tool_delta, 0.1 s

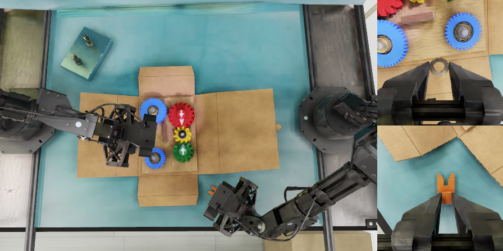R 98 804 -65, -39 88 26, 53 -2 85, 11. L -140 726 90, 30 95 -2, -10 1 -100, 24. Camera 823, 0 98 18, 100 0 0

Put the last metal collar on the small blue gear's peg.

R500500500500500500489 L526520504497504508476
